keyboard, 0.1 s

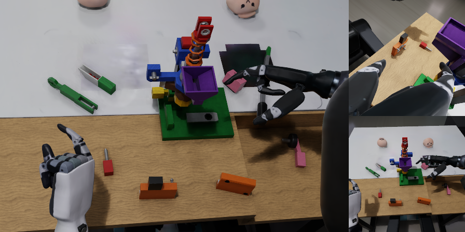R 221 623 442, -71 55 -45, -65 -26 71, 81, tips -3 79 172, -6 176 182, -16 93 120, -33 96 122, -55 97 120. L -124 619 336, -67 -4 75, 53 -73 43, 38, tips 0 108 159, -1 168 168, 8 104 106, 27 105 107, 46 109 110. Camera 849, 11 83 54, 99 -13 0

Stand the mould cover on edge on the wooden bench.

R> d3 f11 s6 i2 q2 l2 z6 L> z5
